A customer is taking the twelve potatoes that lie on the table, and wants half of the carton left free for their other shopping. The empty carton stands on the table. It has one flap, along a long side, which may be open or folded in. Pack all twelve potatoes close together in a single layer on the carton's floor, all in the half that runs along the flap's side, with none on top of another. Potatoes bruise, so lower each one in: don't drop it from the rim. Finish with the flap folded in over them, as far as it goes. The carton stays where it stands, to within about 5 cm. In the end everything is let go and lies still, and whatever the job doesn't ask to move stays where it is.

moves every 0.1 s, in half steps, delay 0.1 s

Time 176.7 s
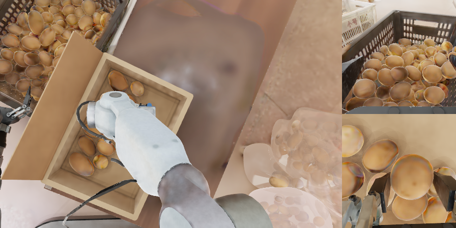C583 R491743256501600500499500400051e530595218 L411730282516527595599499483101e392723121

R488526500
R492520503
R492512501e513520508
R492510501e517520508
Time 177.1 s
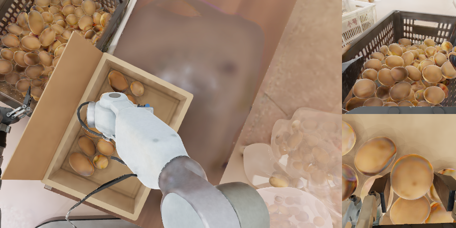C583 R490748256501600500499500400051e532600220 L411730282516527595599499483101e392723121

R492512501
R492514501
R494514503
R494508503
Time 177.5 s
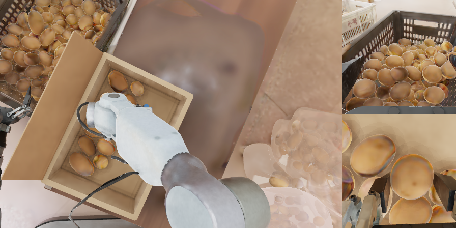C583 R489750255500600499499499400051e533602222 L411730282516527595599499483101e392723121

R496504503500500500514
R496502503500498500509
R496500501500498500507e510508502
Re512508500
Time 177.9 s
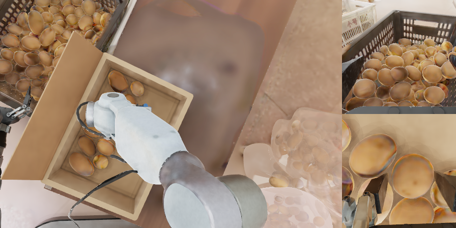C583 R489751256501600500500500400060e533603222 L411730282516527595599499483101e392723121

R496500499
hold
hold
hold
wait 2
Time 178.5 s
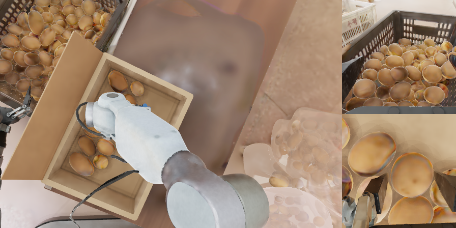C583 R489751256500600499500499400060e534604222 L411730282516527595599499483101e392723121

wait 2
R500486500
R500470500
R498440502
R496422503500498502500
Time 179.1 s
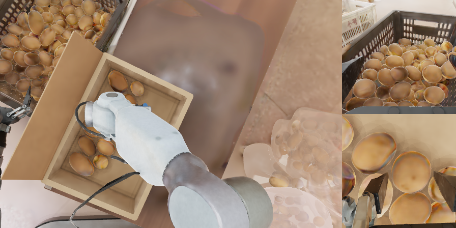C583 R489745255501600499500499400060e535600220 L411730282516527595599499483101e392723121

R483398507503492504500
R471386506503488504500
R453382509505488505500e477424451
R445386512505488505500e471434454
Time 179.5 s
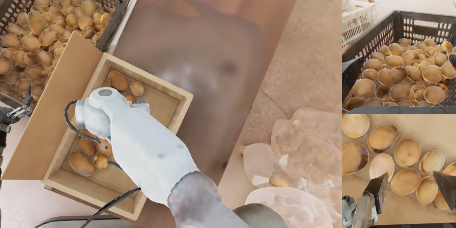C583 R484725256498600499505500400060e534588212 L411730282516527595599499483101e392723121

R441390511503486504500
R438390517505486503500
R434390518505486503492
R434390518505486505492
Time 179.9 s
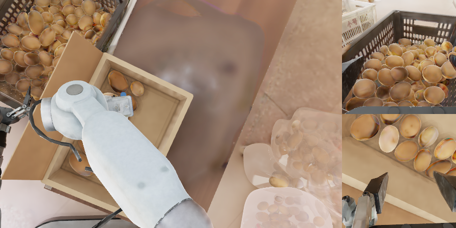C583 R472703257496600499515500401058e528578205 L411730282516527595599499483101e392723121

R430392520505486505477
R430392519505486505481
R422398520505486505465e477490493
R419404524507484505474e476500502
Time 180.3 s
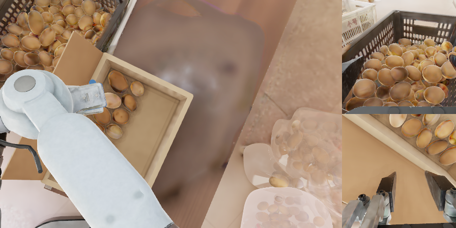C583 R459683260493600501524502403030e522574201 L411730282516527595599499483101e392723121

R414442523505486505469
R418476522503486506482
R426496521501486504492
R452496515503492504500e486528530
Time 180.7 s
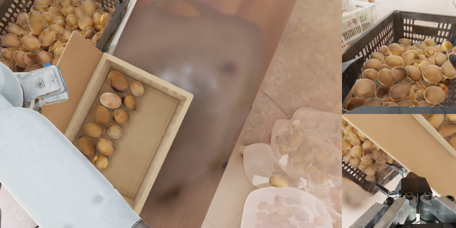C583 R444675264490600502534505406000e516576204 L411730282516527595599499483101e392723121

R454514515503494504500e496540541
R445532514501492504500
R433546512498490502500
R453530507498494502500
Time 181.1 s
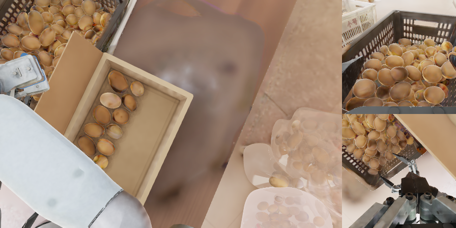C583 R435680268490599504539508408000e514584212 L411730282516527595599499483101e392723121

R469540498497496507500
R490550499500496502500
R499558494
R499548494500496500500
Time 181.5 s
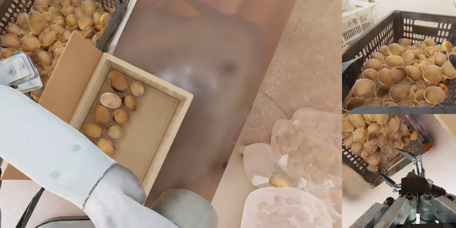C583 R431689268488599503541508409000e514593218 L411730282516527595599499483101e392723121

R500530498
R509522495
R513518494
R515518494
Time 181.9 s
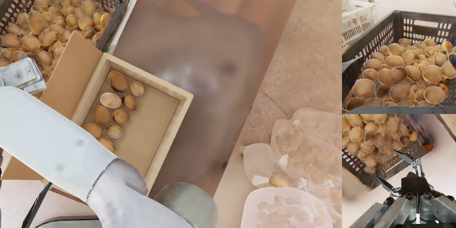C583 R431693267487599503542508409000e515595220 L411730282516527595599499483101e392723121

R511518494e518518510
R509516495e518518511
R506514489
R507512493
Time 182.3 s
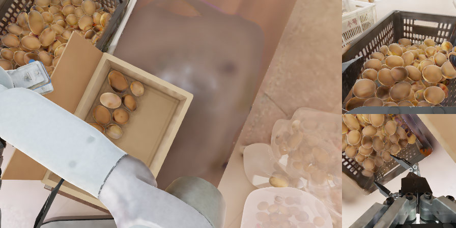C583 R434696267487599503542508409000e518597221 L411730282516527595599499483101e392723121

R508512497
R504508497
R502504498
hold
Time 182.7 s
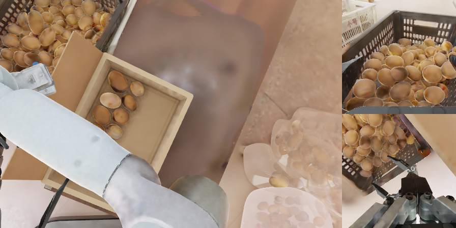C583 R434697266487599503542508409000e519597221 L411730282516527595599499483101e392723121

hold
R515488494497498494500
R528474488496498486500
R540454486502500498500
R550446482507502509500
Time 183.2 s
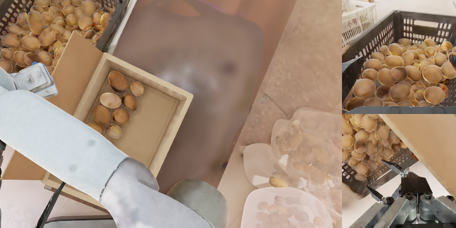C583 R439693264491600502543505410000e524594218 L411730282516527595599499483101e392723121

R561452473509502517500
R555462463511498521500
R540478470506498515500e580476456
R542484468504498512500e564472452
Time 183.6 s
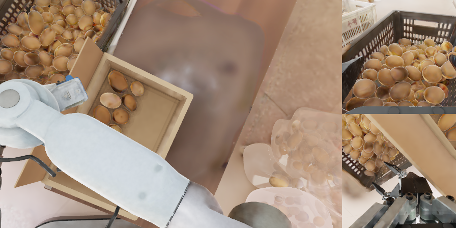C583 R450685260479597508540516410000e542590211 L411730282516527595599499483101e392723121

R556488469506500511500
R551492476503500508500
R546502471503498506500e554490458
R556506469505500507500e563492446
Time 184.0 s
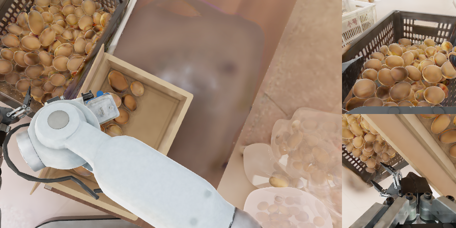C583 R459684256472595511539522411000e555588202 L411730282516527595599499483101e392723121

R551506474503502506500
R546518471501500508500
R550526472504498512500
R543524475503500510500
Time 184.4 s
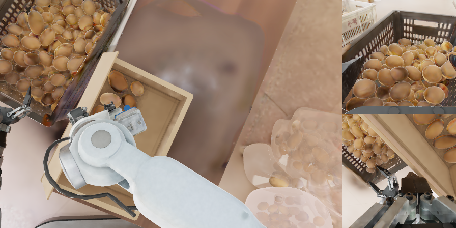C583 R470686251466593515536527411000e567590194 L411730282516527595599499483101e392723121

R537530474501500506500e541514466
R541540474503498506500e541516464
R538536480
R527536480498500498500
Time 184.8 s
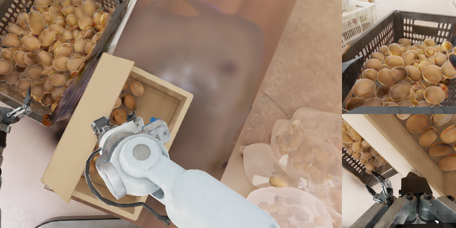C583 R477693247463592516535530411000e576594188 L411730282516527595599499483101e392723121

R521534489497500496500
R520538487
R515532490497500496500
R509520491e494494503
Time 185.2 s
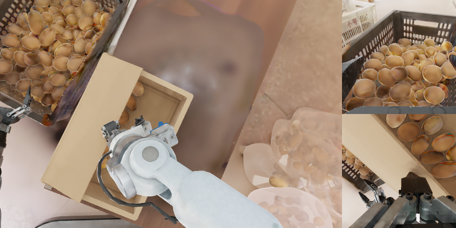C583 R481699245465593515536528411000e578596187 L411730282516527595599499483101e392723121

R505516495
R505516495
R505516495
R503516495
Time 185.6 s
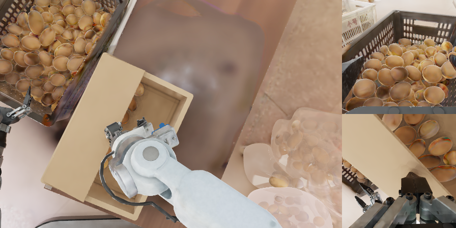C583 R482702245466593515536528411000e577596188 L411730282516527595599499483101e392723121

R503516495
R503516495
R501512496
R500506498
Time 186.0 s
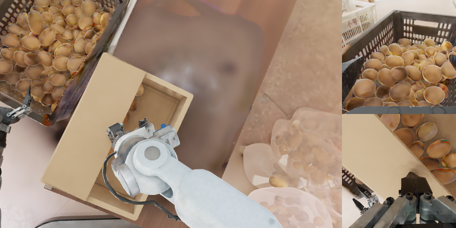C583 R483705244466593515536527411000e578597188 L411730282516527595599499483101e392723121

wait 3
R500504498
R500506498
R500506498
R500506498
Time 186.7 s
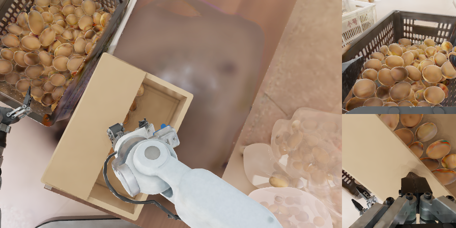C583 R483706244466593515536527411000e578597188 L411730282516527595599499483101e392723121

R500506500
R500508498
R500508498
R500508498
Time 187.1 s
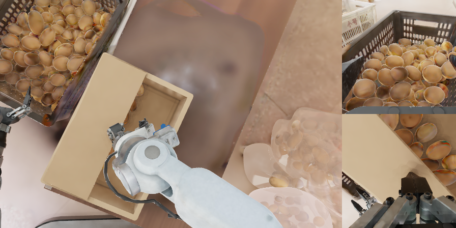C583 R483707244466593515536528411000e578597189 L411730282516527595599499483101e392723121

R500506498
R500508498
R500500500
R500500500
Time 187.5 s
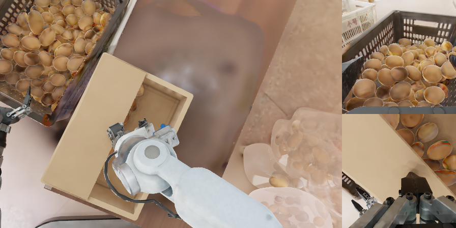C583 R483707245465593515536528411000e578598189 L411730282516527595599499483101e392723121

hold
hold
hold
R504482497
R506466497
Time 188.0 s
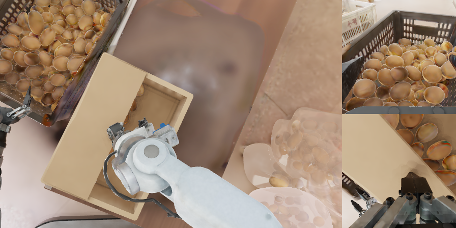C583 R483707244466593514537527411000e578597188 L411730282516527595599499483101e392723121

R508438501502500502540
R512422498502500502540
R512410500504500501540
R512408500504500501540e504466447
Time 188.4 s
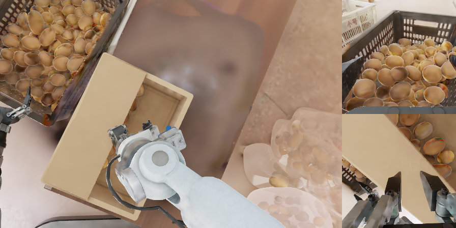C583 R486694242466593514537526411038e580594181 L411730282516527595599499483101e392723121

R508426501504500501540e500468458
R509448505504502499530
R504476501500500500514
R503490504
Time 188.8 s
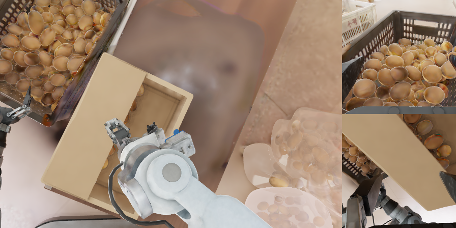C583 R487683242466593515536528411078e581590175 L411730282516527595599499483101e392723121

R500496502
hold
hold
hold
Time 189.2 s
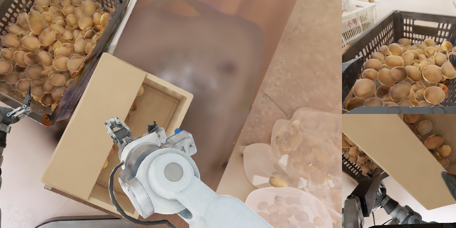C583 R487683242466593515536528411079e581590175 L411730282516527595599499483101e392723121

hold
hold
hold
hold
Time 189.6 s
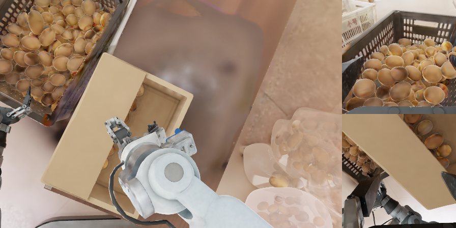C583 R487683243465593515536528411079e581590175 L411730282516527595599499483101e392723121

hold
hold
hold
hold
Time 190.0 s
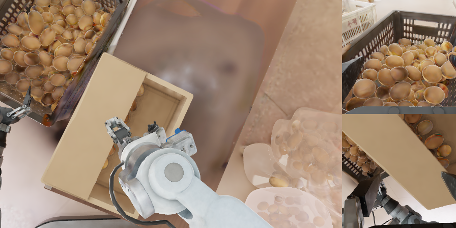C583 R487683243465593515536528411079e581590175 L411730282516527595599499483101e392723121

hold
hold
hold
hold
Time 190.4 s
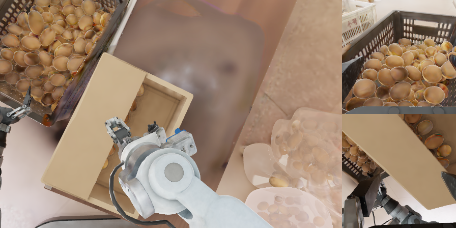C583 R487683243465593515536528411079e581590175 L411730282516527595599499483101e392723121

done
